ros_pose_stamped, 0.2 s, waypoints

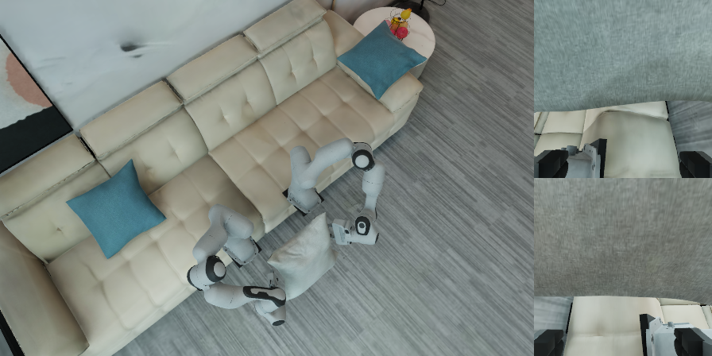R -311 -210 461, 78 52 -35, 43 -3 90, 78. L -314 213 469, 76 -54 -36, -44 -1 -90, 78. Camera -700 583 2792, 34 -28 -90, -64 -77 0
right_pose: {position: {x: -0.3113, y: -0.2103, z: 0.4607}, orientation: {x: 0.481, y: 0.668, z: 0.531, w: 0.202}}
right_gripper: {position: 0.0780}
left_pose: {position: {x: -0.3144, y: 0.2130, z: 0.4687}, orientation: {x: -0.472, y: 0.676, z: -0.533, w: 0.189}}
left_gripper: {position: 0.0779}

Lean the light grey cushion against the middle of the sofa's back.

right_pose: {position: {x: -0.2996, y: -0.1722, z: 0.5298}, orientation: {x: 0.473, y: 0.666, z: 0.544, w: 0.194}}
left_pose: {position: {x: -0.3041, y: 0.1709, z: 0.5347}, orientation: {x: -0.465, y: 0.671, z: -0.546, w: 0.188}}
